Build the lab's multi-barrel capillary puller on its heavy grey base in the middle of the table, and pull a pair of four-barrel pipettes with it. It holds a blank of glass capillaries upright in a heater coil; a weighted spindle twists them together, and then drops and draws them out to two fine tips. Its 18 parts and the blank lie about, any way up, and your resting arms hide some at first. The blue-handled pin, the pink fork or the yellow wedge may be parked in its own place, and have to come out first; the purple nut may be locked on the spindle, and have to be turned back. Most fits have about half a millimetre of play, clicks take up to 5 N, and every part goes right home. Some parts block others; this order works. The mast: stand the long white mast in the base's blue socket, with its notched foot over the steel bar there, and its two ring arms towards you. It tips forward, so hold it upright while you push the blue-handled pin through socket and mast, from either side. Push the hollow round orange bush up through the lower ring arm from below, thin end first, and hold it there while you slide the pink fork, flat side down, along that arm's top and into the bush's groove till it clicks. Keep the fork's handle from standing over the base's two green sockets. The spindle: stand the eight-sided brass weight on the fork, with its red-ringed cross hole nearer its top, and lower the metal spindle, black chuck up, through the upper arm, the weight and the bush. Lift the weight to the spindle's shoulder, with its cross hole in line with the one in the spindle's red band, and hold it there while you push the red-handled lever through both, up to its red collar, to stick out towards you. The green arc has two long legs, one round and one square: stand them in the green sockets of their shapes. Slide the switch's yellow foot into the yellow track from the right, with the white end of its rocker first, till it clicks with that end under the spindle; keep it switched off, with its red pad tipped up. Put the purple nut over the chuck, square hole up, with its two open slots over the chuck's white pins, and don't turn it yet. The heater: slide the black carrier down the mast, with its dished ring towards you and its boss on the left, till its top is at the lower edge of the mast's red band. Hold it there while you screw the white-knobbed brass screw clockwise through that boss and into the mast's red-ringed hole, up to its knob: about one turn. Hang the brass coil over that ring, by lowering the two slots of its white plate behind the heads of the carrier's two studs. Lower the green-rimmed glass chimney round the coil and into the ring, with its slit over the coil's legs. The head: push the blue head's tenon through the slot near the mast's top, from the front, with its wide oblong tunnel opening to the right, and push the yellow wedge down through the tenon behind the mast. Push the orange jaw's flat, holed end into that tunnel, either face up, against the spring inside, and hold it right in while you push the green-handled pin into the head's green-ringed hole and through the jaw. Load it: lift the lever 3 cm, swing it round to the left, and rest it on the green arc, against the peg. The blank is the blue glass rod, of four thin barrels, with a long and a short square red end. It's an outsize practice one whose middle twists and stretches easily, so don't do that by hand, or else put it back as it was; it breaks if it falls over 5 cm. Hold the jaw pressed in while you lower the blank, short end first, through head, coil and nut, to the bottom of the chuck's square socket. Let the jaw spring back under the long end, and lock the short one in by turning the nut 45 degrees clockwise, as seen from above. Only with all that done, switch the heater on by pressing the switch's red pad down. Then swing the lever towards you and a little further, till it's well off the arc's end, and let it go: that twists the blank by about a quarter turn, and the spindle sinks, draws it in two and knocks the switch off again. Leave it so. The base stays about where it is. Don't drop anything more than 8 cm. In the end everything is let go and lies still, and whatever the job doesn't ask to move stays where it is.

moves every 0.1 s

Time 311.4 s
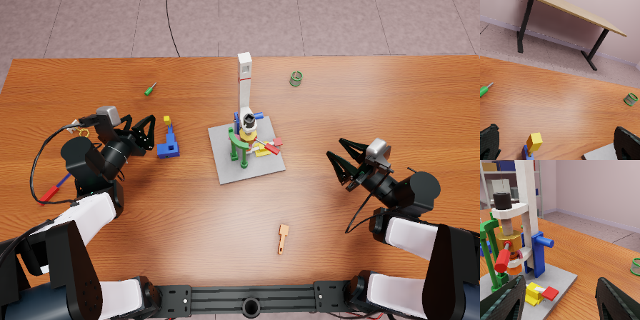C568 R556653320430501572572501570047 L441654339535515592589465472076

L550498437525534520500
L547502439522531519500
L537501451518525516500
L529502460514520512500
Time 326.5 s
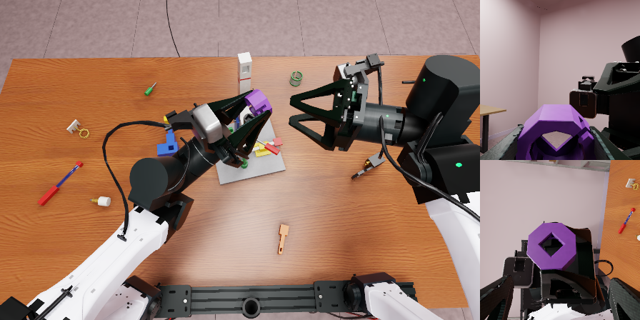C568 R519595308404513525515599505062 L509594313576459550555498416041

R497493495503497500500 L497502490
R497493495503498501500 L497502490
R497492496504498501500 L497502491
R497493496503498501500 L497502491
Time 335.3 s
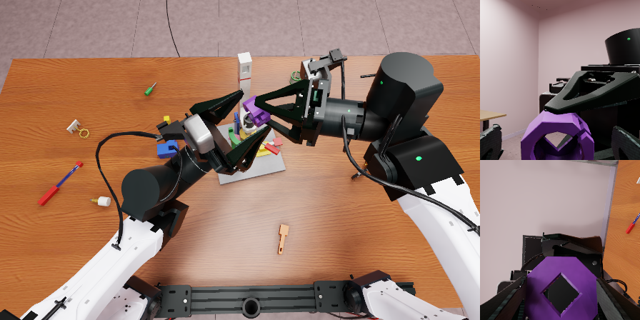C568 R506595309403512521513599507042 L505594309575457549555501417073

L466531489497499505500
L465541503495496510500
L464549513493494514500
R497506508501504496490 L457558520491492517500
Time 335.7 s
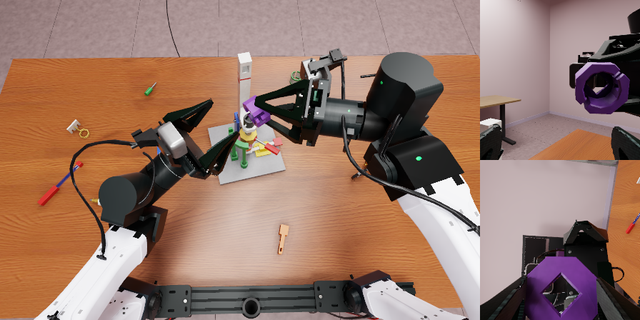C568 R506595309403512522514599507042 L492605313574466558562500422073

R493511515502508492490 L451564521490491518500
R489521527506514484490 L445568515489491518500
R488522536513518478490 L443571509487492517500
R491524541520520468490 L446564499488494514500
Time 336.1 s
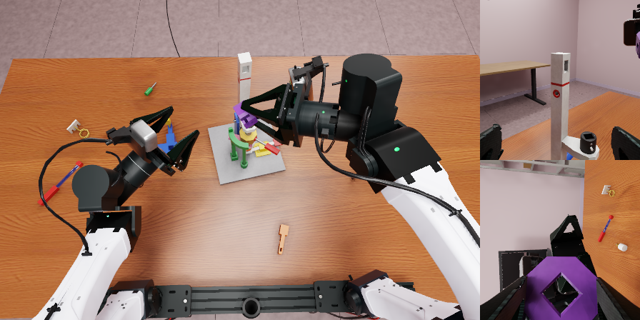C568 R501608316410531531532595500042 L471623321567487573574500433073

R495530543524520460490 L451557492489496511500
R503530539526517455490 L464546487491499507500
R510528535527514452490 L474538485493500505500
R516520529526510452490 L488527486496502503500
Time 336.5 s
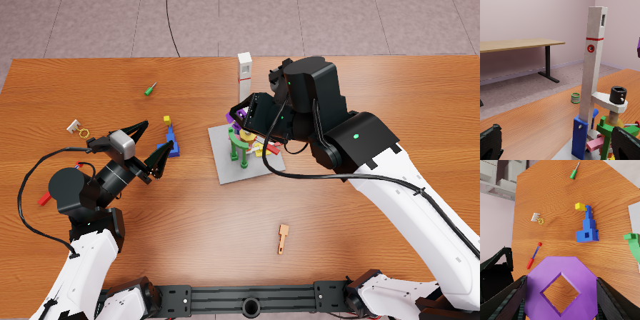C568 R499625323436561547572569507042 L457634320562498578578499438073

R519513525524507453490 L496519488497503502500
R521506520522504455490 L501514490498503501500
R521501516520501456490 L500513492498502500500
R518496514518500462490 L500512492
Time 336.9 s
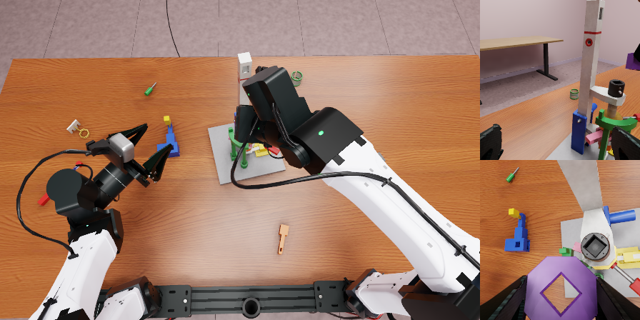C568 R504634326469576557595528514042 L457635319563499577577500437073

R516492514516499467490 L499512493
R511497519513500478490 L499511493
R506502523510500486490 L499511493
R502507524507500493490 L499511493
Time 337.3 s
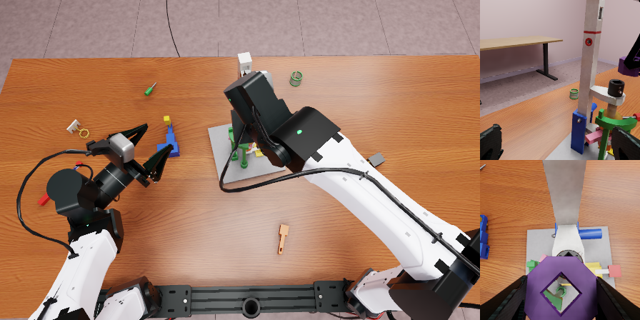C568 R505637331485575565598505518042 L457636319563499577577500437073

R501514522504500495490 L499511493
R503511514502500496490 L499511493
R507508509500501496490 L500509494
R507501506 L500505496
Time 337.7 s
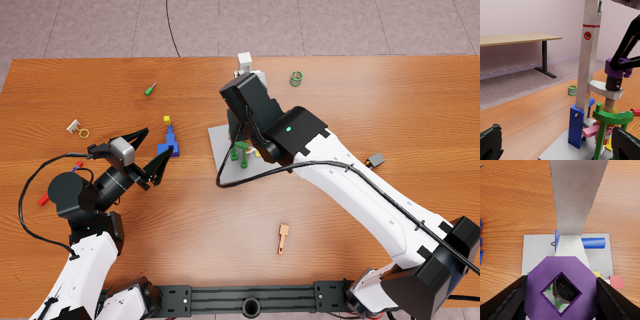C568 R504640334485574566598502519042 L457638318564500577577498436073

R506498505 L500502498
R506498505
R506498505
R506498505
R506498505
R506498505
R505498505
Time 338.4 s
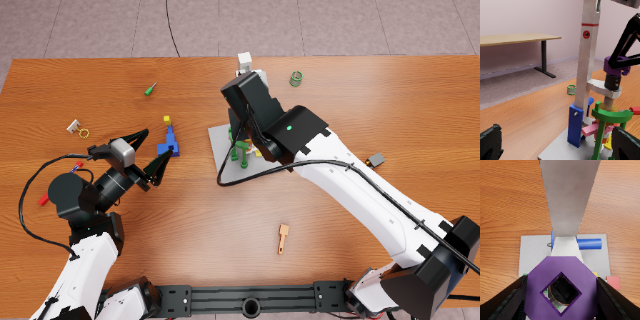C568 R505641335487574566598501518042 L457638318564500577577499436073

R503498503
R501497502
R500497501
R500497501
R500497501
R500497501
R500497501
R500497501
R500497501
R500497501
R500497501
R499497501
R499497500
R499497500
R499497500
R499498501502500501490
R499500501
R499502501503501502490
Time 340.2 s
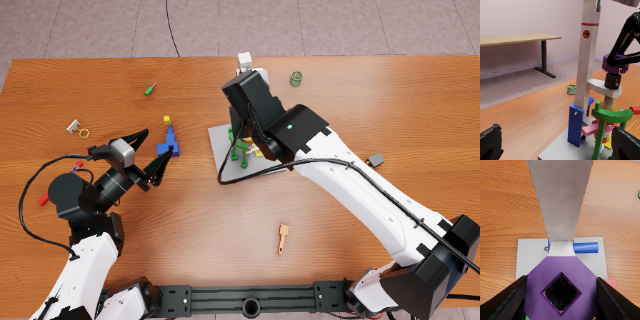C568 R505640336487573568598501518041 L457638318564500577577499436073

R501506500
R502511497
R503513496
R503510496
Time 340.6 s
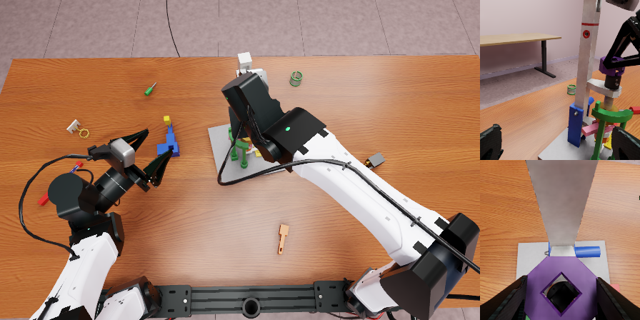C568 R505642337487572569598501517041 L457638318564500577577499436073

R503510495
R503510495
R503512494499500500490
R503515493497500499490
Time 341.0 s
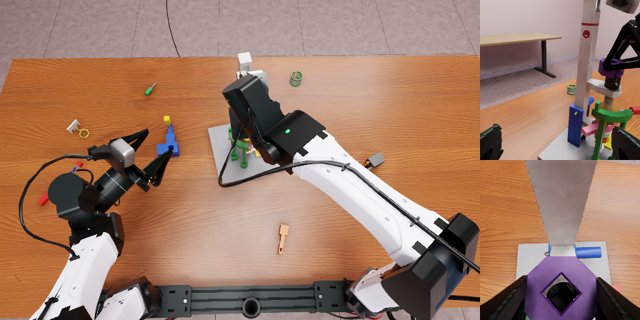C568 R505643337487571569598502517041 L457638318564500577577499436073

R503518493496500498490
R503520492496500498490
R503522492496500498490
R503525492496500498490
R503526492496500498490
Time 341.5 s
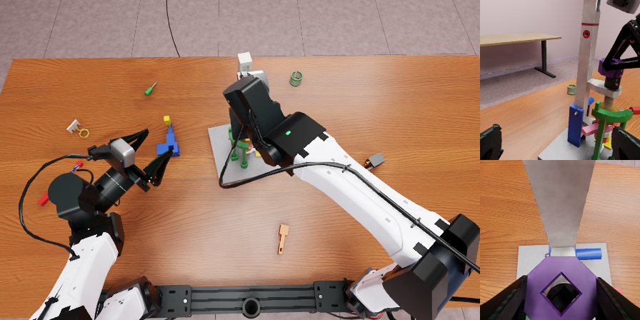C568 R505642338486570570598502517041 L457638317564500577577499436073

R503529492495499497490
R503532491494499497490
R503532491493499496490
R503535490492499496490
